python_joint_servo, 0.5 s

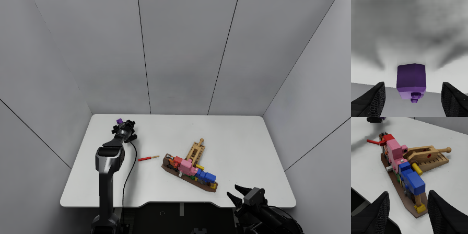R joints 28 13 -16 16 36 -18, 133 -197 214, 71 55 -45, 61 -79 -1, 38. L joints 0 136 -97 61 27 97, 583 378 33, 60 38 -70, -53 85 0, 58. Camera -101 59 970, 63 -2 -77, 0 -100 2
right.servo_j([0.489, 0.232, -0.272, 0.278, 0.626, -0.316])
right.gripper.move(0.038)
left.servo_j([0.007, 2.366, -1.688, 1.069, 0.467, 1.695])
left.gripper.move(0.058)

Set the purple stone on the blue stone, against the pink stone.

right.gripper.move(0.039)
left.servo_j([0.019, 2.418, -1.747, 1.052, 0.459, 1.721])
left.gripper.move(0.059)
